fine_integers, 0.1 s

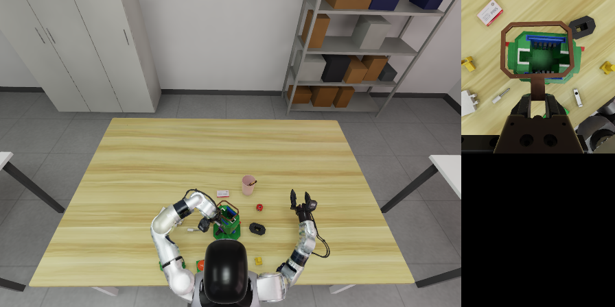R 375 -322 262, 100 1 8, -4 94 34, 66. L 269 39 223, 20 -17 -96, -64 -77 1, 17. Camera -130 5 1116, 65 -2 -76, 0 -100 3
37525,-32163,26168,2448,14734,2900,6566,26909,3898,22323,28428,-10194,3836,1711

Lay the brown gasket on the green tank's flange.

37512,-32165,26155,2449,14739,2917,6605,26388,3520,22315,27956,-11052,3911,0
